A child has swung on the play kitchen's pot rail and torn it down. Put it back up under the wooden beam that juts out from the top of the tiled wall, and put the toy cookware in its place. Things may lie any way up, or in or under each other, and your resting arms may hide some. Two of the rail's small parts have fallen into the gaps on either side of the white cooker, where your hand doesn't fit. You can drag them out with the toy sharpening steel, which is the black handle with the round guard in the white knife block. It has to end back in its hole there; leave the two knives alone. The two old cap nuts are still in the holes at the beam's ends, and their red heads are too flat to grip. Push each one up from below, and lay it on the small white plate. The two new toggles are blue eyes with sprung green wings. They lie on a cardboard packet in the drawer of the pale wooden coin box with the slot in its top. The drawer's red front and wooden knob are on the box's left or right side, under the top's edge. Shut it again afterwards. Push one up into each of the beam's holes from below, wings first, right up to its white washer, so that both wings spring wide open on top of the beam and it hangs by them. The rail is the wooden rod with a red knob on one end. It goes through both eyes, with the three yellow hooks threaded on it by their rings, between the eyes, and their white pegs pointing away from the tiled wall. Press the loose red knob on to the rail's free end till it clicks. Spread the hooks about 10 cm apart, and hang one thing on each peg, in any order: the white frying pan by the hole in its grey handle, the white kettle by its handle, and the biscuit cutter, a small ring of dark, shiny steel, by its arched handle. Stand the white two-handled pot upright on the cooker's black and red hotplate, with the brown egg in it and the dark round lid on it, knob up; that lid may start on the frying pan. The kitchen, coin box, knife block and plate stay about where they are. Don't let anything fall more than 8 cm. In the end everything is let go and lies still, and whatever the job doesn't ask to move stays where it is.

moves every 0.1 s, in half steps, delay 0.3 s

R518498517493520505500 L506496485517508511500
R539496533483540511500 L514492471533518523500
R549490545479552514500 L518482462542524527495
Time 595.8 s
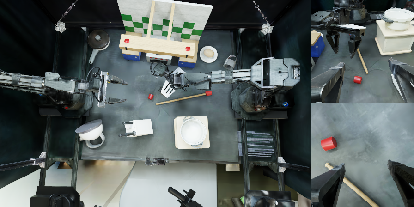C580 R508742316464592516556508583064 L467706299598518492492499400065

R550486550479556514500 L519480460546526528495
R552488547481556510500 L518480462546528528495
R553490545482556508500 L517478464547530526500
R551488544482556504500 L516478466544532524500
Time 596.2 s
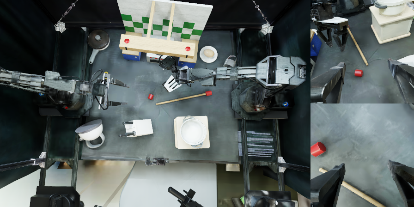C580 R515743321464592516574517565064 L468707295593535487481515403062

R550486546482556504500 L516478466541534525500
R549482543483556502500 L517476464538536523495
R549482540482556499500 L516476463533538523495
R542478539482554499500 L515478465531542522495
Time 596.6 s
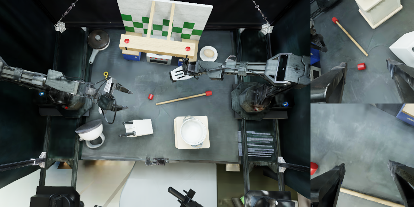C580 R525742330468593518592527527064 L471707288580558483455539420058

R535470540483554502500 L515480469527542522500
R534470539483556502500 L514480466522546521500
R530470537485556503500 L515480465518548521500
R531474535485556503500 L514480466512550520495
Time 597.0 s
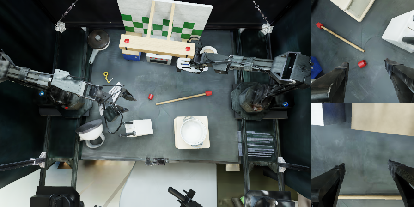C580 R533740336475595518596527495064 L472707283566573480433545441052

R530474532485554503500 L513482468508550518495
R530476532485556503500 L514480471503552515495
R528478531485556503500 L512480470500554516500
R528480531486556504500 L511480472496554516500
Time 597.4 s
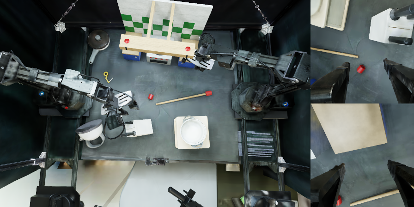C580 R540737342481597515588524458064 L473707277545585471412538473049

R529482530487556502500 L508480473494554515500
R533490527487558502500 L507480474492554514500
R538496527488556500500 L504480472491556513500
R539500528488556500500 L502480476488556514493
